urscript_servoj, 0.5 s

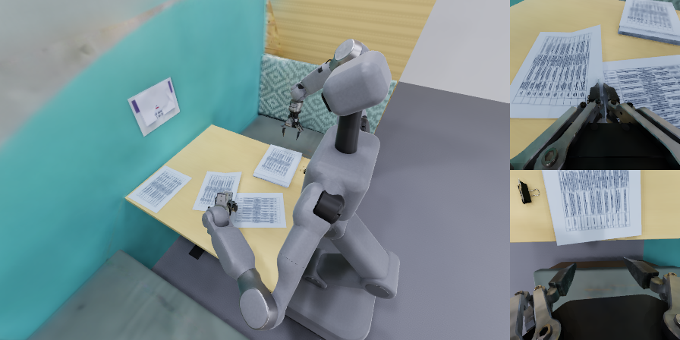R joints -87 -42 9 96 44 19 -44, 355 -468 80, -1 17 -99, 100 9 0, 88. L joints 47 -31 -1 -110 -30 27 45, 417 122 41, 27 -72 -64, -93 -36 1, 9. Camera -23 672 991, 34 -61 -72, -87 -49 0
servoj([-1.5151, -0.7358, 0.1573, 1.6786, 0.7713, 0.3341, -0.7664]) # right
rq_move(1) # right
servoj([0.8221, -0.5391, -0.0161, -1.9246, -0.5235, 0.4722, 0.7799]) # left
rq_move(230) # left

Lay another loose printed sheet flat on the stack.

rq_move(0) # right
servoj([0.5468, -0.7291, 0.1874, -1.8106, -0.4131, 0.5200, 0.8994]) # left
rq_move(255) # left
